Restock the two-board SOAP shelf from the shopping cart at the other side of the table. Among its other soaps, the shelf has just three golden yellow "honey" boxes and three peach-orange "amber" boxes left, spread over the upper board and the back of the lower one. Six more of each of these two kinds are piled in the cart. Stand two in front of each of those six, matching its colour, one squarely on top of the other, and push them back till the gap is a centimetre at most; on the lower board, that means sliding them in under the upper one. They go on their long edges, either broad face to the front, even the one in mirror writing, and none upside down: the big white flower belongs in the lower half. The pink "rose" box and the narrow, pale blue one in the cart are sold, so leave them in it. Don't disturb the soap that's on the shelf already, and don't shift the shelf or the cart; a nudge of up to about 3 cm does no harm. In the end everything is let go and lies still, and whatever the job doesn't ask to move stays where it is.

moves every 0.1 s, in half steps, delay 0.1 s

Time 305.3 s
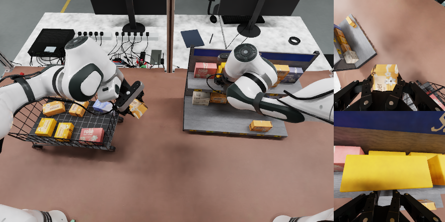C558 R574683404514590541599488492034e620590276 L471667356535594499435524428058e380584258

R455474429489498530533 L584492501522548488490
R449476434488496535533 L586492503522548486490
R447478441487494539532 L588494504522548486490
R445482445487496539518 L590494504522548486490
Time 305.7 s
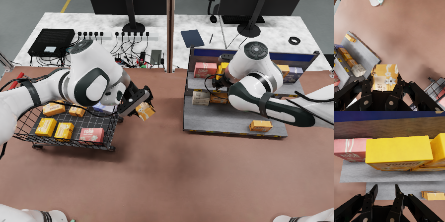C558 R566679394499594535600504492056e622588270 L480665353540592501420535451058e381584258

R444484447487496541505 L592498506522548486490
R442484448487496541500 L596500505522546486490
R442484448487496541500 L598508505520546488490
R442482448487496541500 L602516504520544488490
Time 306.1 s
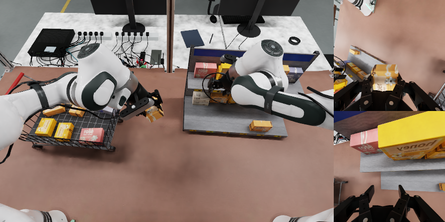C558 R556676387476593527596527492067e625586266 L489664351544590501413543477058e382584260

R442482448487494539500 L599528508516536489490
R440480448487494539500 L596540511512530490490
R439480446487494539500 L582544516508520490490
R439480444485496541500 L572544517505514493490
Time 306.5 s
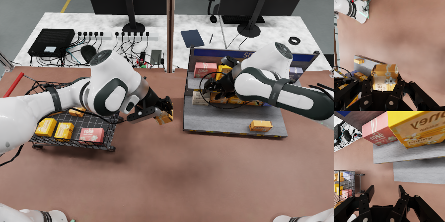C558 R547673380455587520588547490067e626586263 L499667348547588501412547498058e385585264

R441480442483494542500 L558538520503508493490
R441480442483494540500 L550530519501504496490
R443478441483494540500 L540518519
R443478445485494539500 L536510518
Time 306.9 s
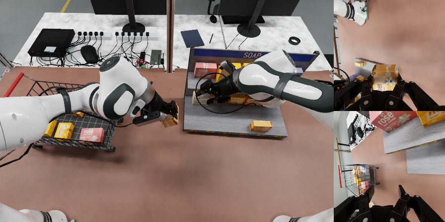C558 R537671373436576512575565486067e626585262 L504673348549587500413549502058e387586269

R460482457489494528500 L532504519
R467484461490494524500 L530504519
R469484463490494524500 L528506517
R469484465490494524500 L528508517
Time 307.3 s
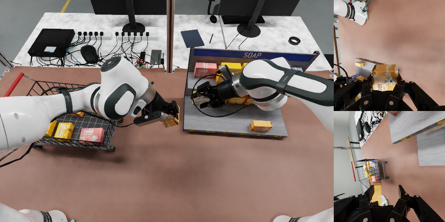C558 R530668368425565507564575483067e626585262 L505673349549587499413549502058e387587269

R477488472493494518500 L528508517
R481490475495496515500 L528508517
R482490479496496513500 L528508517
R482490479496496513500 L528508517
